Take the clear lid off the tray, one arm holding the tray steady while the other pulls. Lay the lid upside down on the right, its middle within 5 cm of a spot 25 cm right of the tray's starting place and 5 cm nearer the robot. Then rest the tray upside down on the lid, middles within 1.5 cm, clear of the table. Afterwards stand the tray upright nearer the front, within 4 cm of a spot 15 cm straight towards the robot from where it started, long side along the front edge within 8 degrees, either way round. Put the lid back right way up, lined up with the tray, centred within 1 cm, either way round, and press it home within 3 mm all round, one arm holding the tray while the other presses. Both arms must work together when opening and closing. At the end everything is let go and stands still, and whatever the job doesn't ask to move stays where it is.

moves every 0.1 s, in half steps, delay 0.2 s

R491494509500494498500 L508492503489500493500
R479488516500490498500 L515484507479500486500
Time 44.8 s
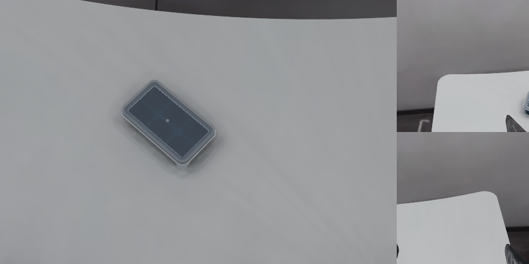C566 R567624290500523597598517496088 L429616302518517597598507480088

R455466536504478494500 L529464514464498473500
R440452553505470492500 L540456519449496464500
R421458570507462491500 L553464530439492461500
R410470577507458491500 L559478537431488461500
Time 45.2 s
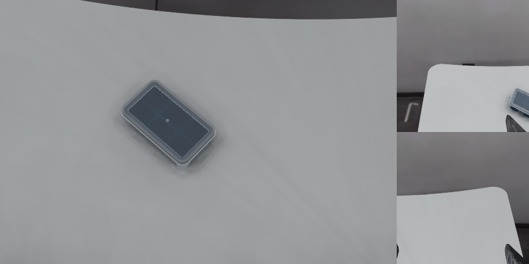C566 R560623295490529595599514507088 L435611305522536591598489481088

R402492576507458491500 L570498545427480464500
R401508572509460491500 L578510548427476468500
R403530562509462493500 L586534551428470476500
R404542554509464493500 L592546553428466482500
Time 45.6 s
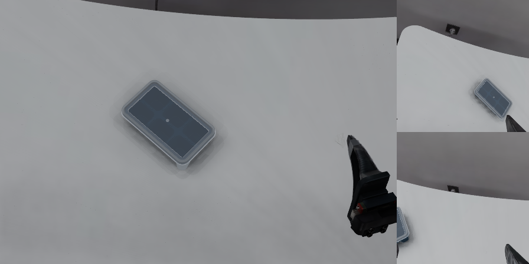C566 R543626309467534588594509532088 L448609315525568569593464502088

R407556538510464495500 L592568545431460489500
R412564527510466495500 L589582535435458495500
R419574510508468495500 L582596522440458503500
R422578498508468497500 L577600514444458508500
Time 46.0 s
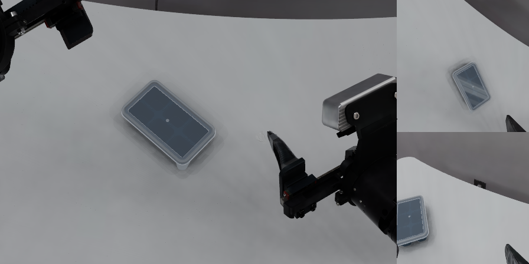C566 R525641316449536578585505553088 L467621326518591538586467539088

R433580485508470497500 L566602501453460512500
R438576481508474497500 L559604491457462515500
R455554484508480499500 L543580489467470513500
R467536487508484499500 L527556488475478510500
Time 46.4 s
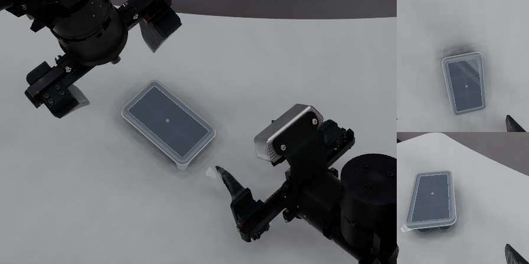C566 R512660314437538567573502568088 L482642329505599511574489566088

R484512495506492502500 L509522491486488505500
R492498497 L501504490492494505500
R496492498 L497494492
R498496498 L497496492
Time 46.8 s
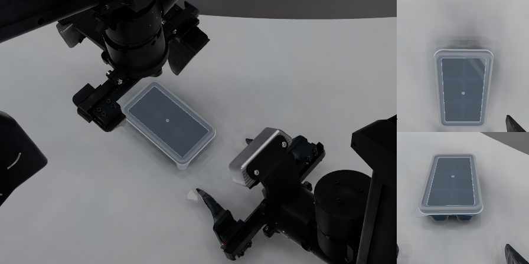C566 R508665313433537564569500572088 L486650329501600502568498573088

R498496498 L495498492
R498496500 L495498492
L496498494
L498498498
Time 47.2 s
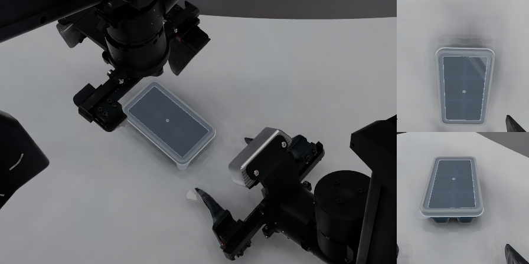C566 R508665312432536564569500572088 L486649328500600501568499574088

hold
hold
hold
hold
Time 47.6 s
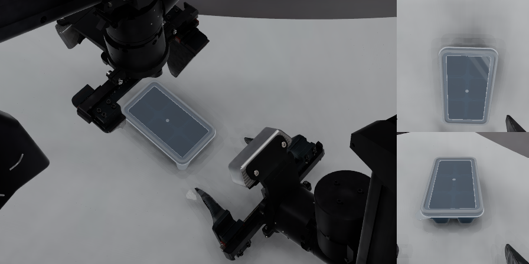C566 R508664312432536564569500573088 L485649328500600500568500574088

L510506501
L520514500
L526524500
L526526502
L516516503
L506506502
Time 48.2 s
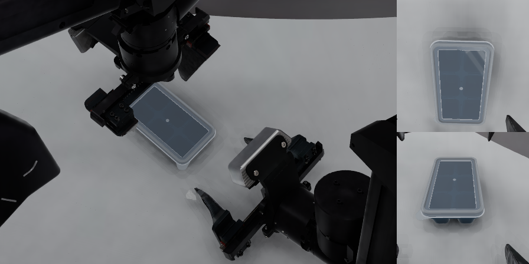C566 R508664312432536564569500573088 L489652328499600500568500573088

hold
hold
hold
hold
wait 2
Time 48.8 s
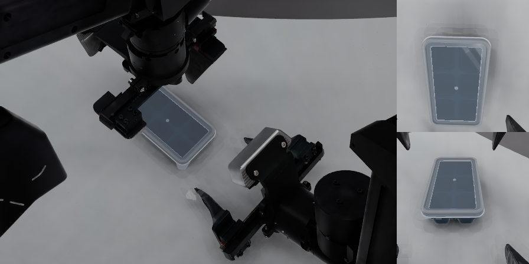C566 R508664312432536564569500573088 L490653328500600500568500573088

hold
R487512511 L500524502500500498500
R472524524500498500500 L500546504502502498500
R462538531 L500556502
R461546535 L502552502
R470538528 L502542504
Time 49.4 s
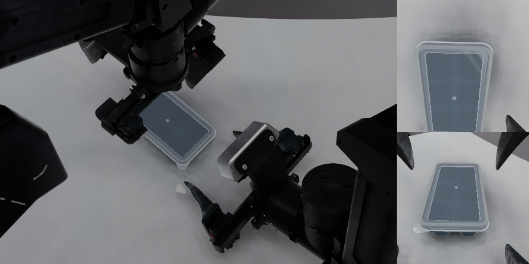C566 R502667317430534563567499574088 L490660328500600501568499574088

R481530520 L500534502
R495520508 L500518502
R502514502 L500506500
R504510500 L500502500498502500466
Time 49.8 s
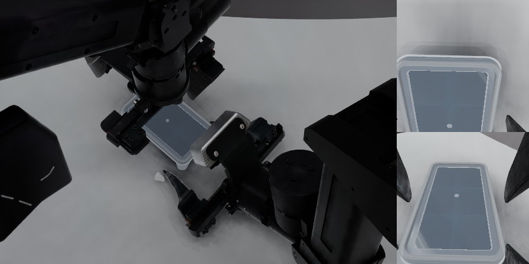C566 R497671321430534563567499574088 L490666328500600501568499574088

R504510500 L500500500498502500466
R504510500 L498500498498502500480
R504510500 L498500498500502500487
R504510500 L500500498500502500487
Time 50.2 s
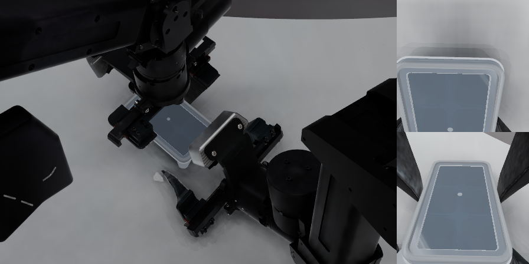C566 R497671321431535563567499574088 L491666329500600501568499573068

R504510500 L498500498498500500487
R504508498498502498460
R504508498498500498460
R500508494498498498467
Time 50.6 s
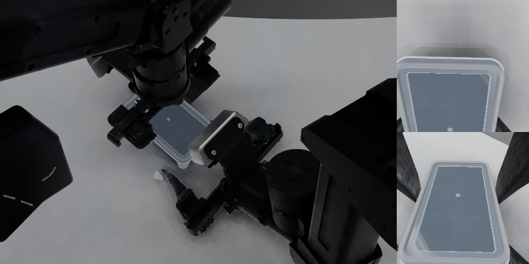C566 R498671322432534565569499573074 L491666329501600501568499573068

R500508494496498500486
R500508494496498500488
R500508494496498498488
R500506494498498498488
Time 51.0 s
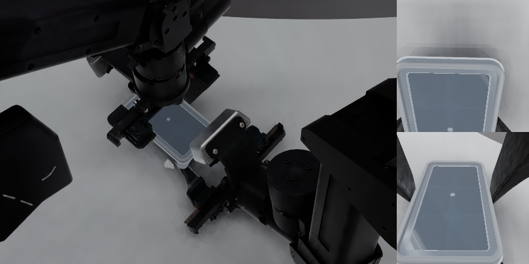C566 R498671322432534565569498573054 L490666329501600501568499573068

R500506496 L502500500498502496490
R500506496 L502498500496502494490
R500506496 L502494498491502491490
R500506496 L502492498489502489490
R500506496 L504490498489502487490
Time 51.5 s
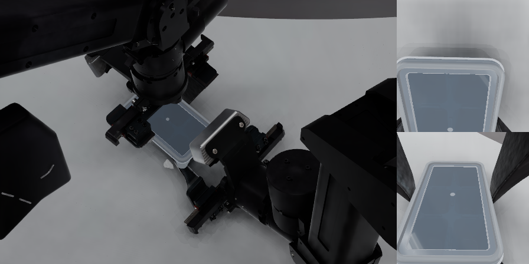C566 R497671322432534565568499573054 L490666329503600498568499573068

R500506496 L502488498489502487490
R500506496 L498486502493500491490
R500506496 L496482504496500494490
R500504496 L494476506
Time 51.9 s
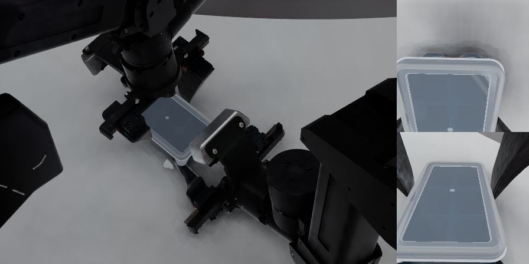C566 R497671322432534564568498573054 L490665328510599491568499573068

R502504498 L495470508502500500490
R502504498 L497462508506500504490
R502506498 L498456506510500505490
R502504498498500500535 L500456504508500503490
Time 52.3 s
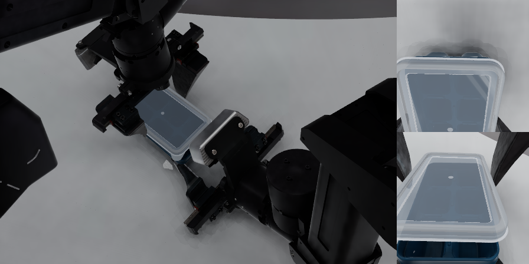C566 R497671322431534564568498573054 L489661329510599490568500573068

R502504498498500500535 L502460504
R519494490498504498524 L506470504505502492490
R541484485500510496506 L512476503511502481490
R560458473492510505500 L529474508517506463490
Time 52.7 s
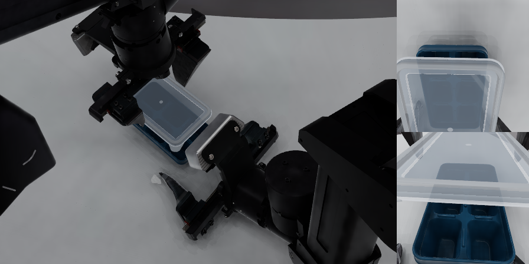C566 R496671319428534561565500576087 L489655329509599493569499572068

R570434466485510515500 L541468515524508450490
R551416490473512536500 L552460518529510439490
R528406518466514551500 L556456520533512433490
R518408527458514557500 L558452519535512431490
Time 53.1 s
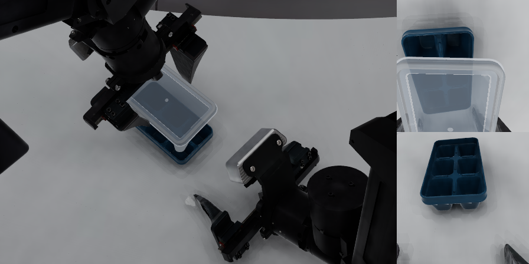C566 R510666311431543559570516570087 L493651329534594502568474569068

R520414524454514558500 L558448519534512429490
R520414524454514558500 L558446519534512429490
R520412524454516558500 L556442520534512429490
R522412524454516556500 L551440516533512433490
